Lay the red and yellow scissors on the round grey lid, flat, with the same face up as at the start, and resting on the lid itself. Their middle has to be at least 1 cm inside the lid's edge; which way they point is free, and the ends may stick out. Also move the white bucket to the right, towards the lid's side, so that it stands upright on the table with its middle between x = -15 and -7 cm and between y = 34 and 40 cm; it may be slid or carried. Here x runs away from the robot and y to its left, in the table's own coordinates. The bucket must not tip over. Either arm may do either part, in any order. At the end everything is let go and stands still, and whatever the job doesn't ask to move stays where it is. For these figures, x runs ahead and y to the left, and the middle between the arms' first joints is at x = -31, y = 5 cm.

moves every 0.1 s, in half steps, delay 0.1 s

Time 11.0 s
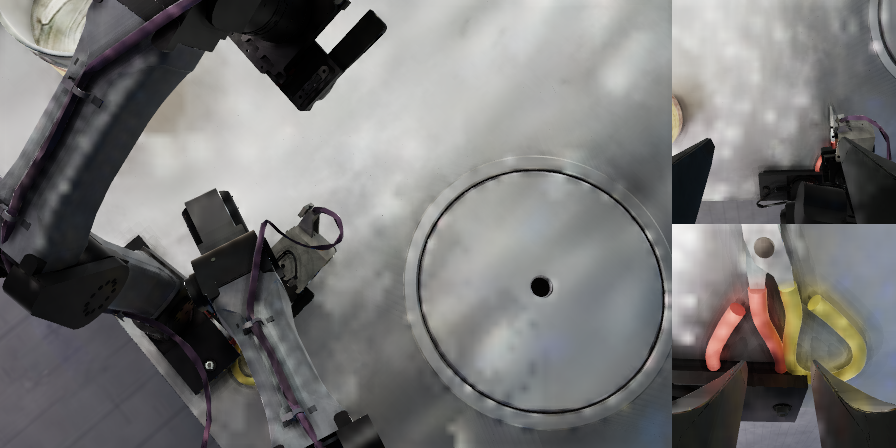C577 R468735270499600497574498433044 L489662328534589529569498428087

R507524490
R507524490
R507524490
R507526490
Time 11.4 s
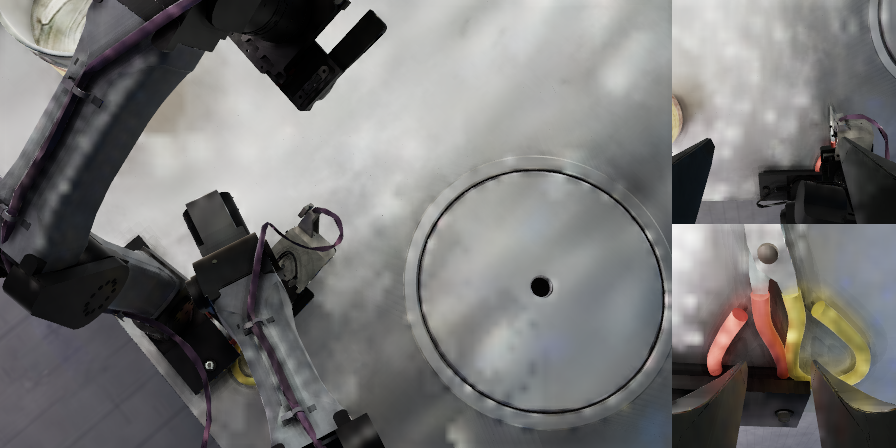C577 R467735270499600498574499433044 L489662328534589529569498428087

R507524487
R509524486494500497500
R509524486494500497500
R509524486494500497500
R509524486494500497500
R509520489
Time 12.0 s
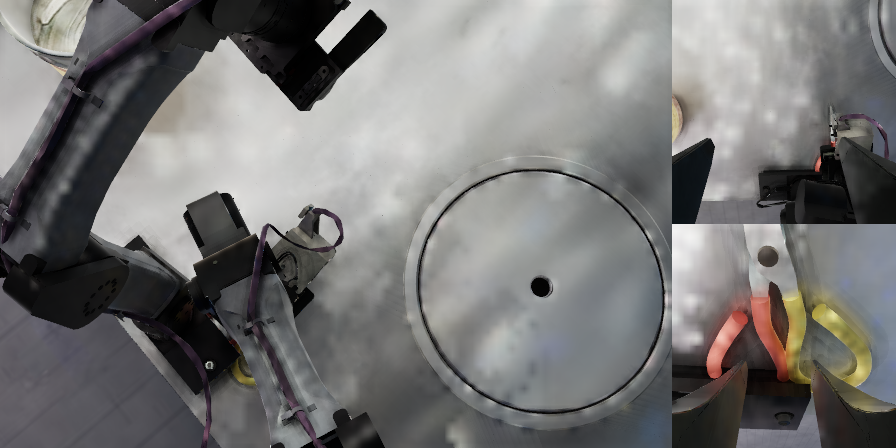C577 R467736270499600498574499433044 L489662328534589529569498428087

R504514493
R504512496
R503510497
R503508497
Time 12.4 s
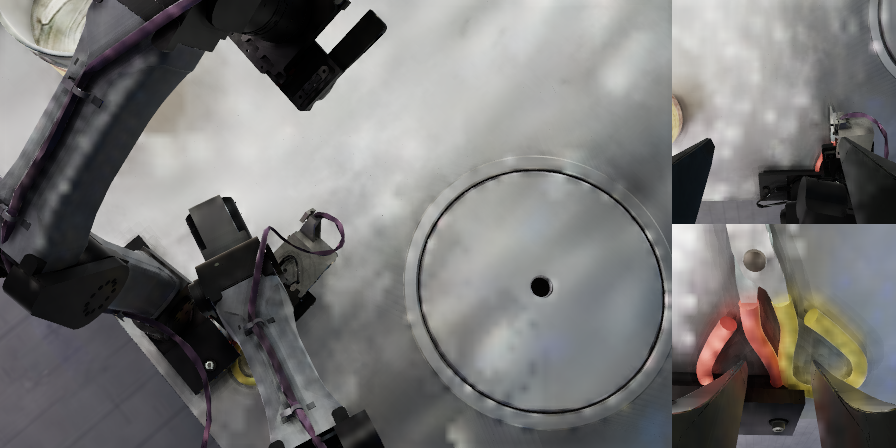C577 R468738269499600496574498433044 L489662328534589529569498428087

hold
hold
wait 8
R500504500500500500460
R501504499500500500460
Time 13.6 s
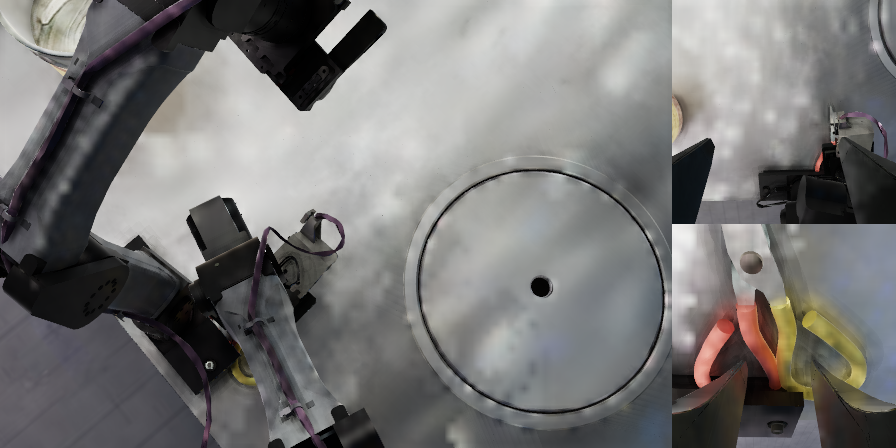C577 R468738269499600496574498433034 L489662328534589529569498428087

R503502497499500499476
R504502496497500497481
R504502496499500499481
R503502500499500499481
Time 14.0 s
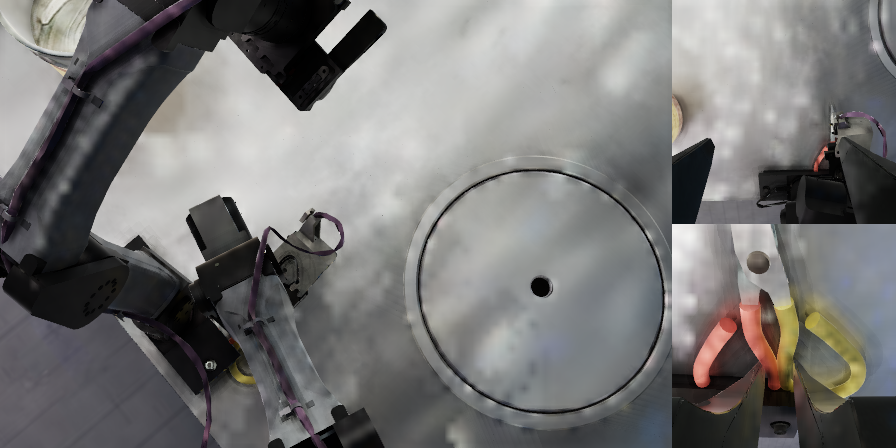C577 R468738269499600497574499433019 L489662328534589529569498428087

R504502499
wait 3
R510502504
R520500509
R531500515
R543500522
R554498531
R561498538
R570488541
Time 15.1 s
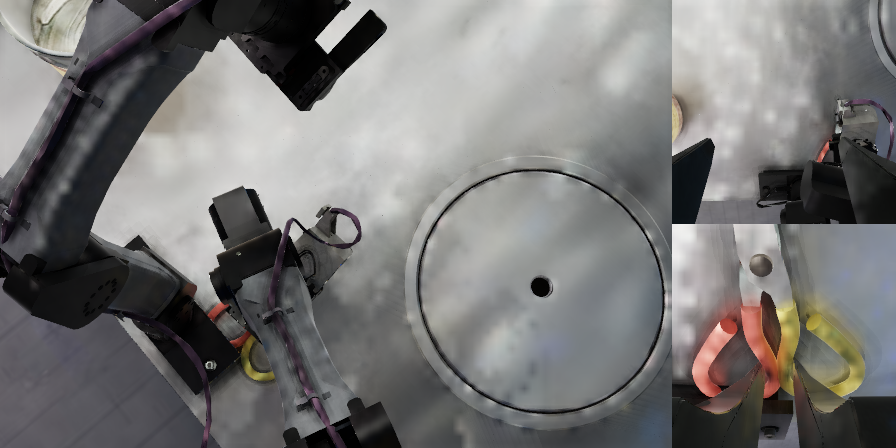C577 R473738271498600494573498432019 L489662328534589529569498428087

R575478544506496497490
R585456543507496496490
R589432545510496499490
R602416544513494502490
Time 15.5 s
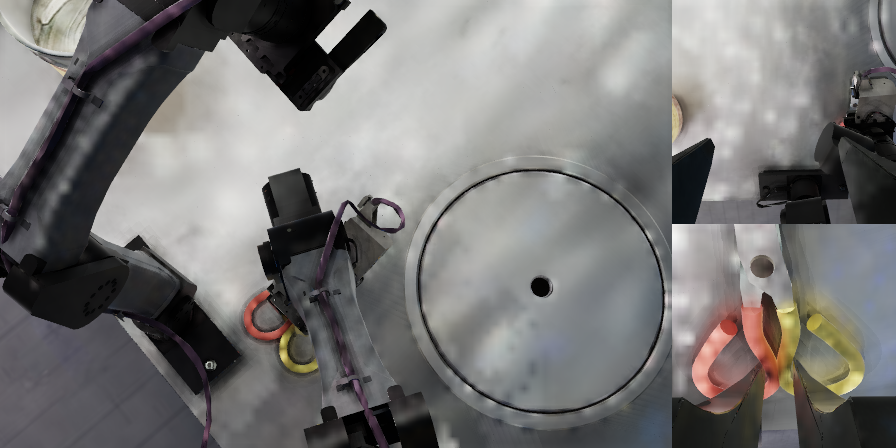C577 R484738273500600490572494431019 L489662328534589529569498428087

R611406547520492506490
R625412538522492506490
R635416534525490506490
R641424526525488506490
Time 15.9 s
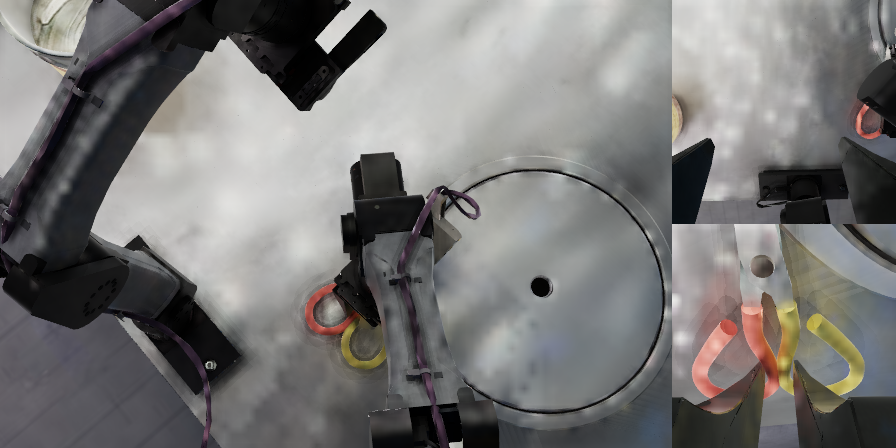C577 R507733275500599485570490430013 L489662328534589529569498428087

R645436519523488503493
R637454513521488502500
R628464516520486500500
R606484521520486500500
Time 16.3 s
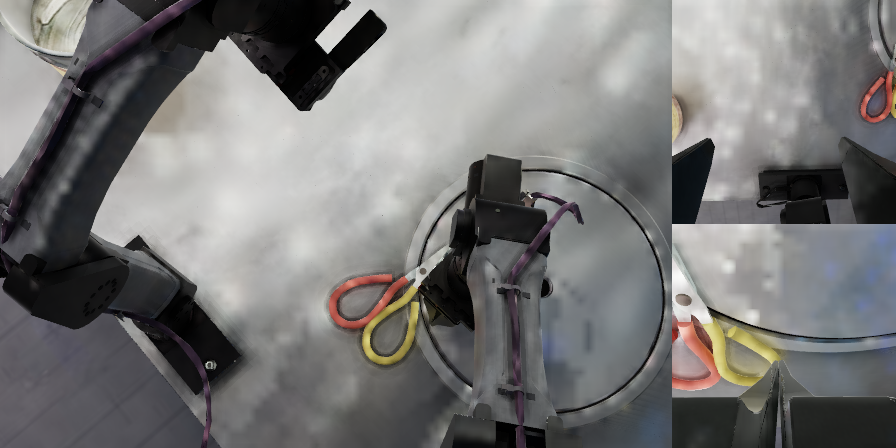C577 R531730274497599487570493429000 L489662328534589529569498428087

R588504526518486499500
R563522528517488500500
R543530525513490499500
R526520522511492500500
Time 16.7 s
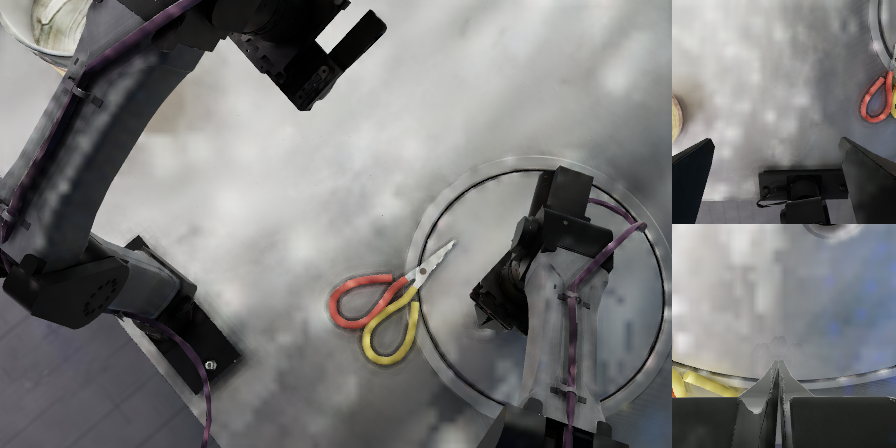C577 R545734274498600491572495431000 L489662328534589529569498428087

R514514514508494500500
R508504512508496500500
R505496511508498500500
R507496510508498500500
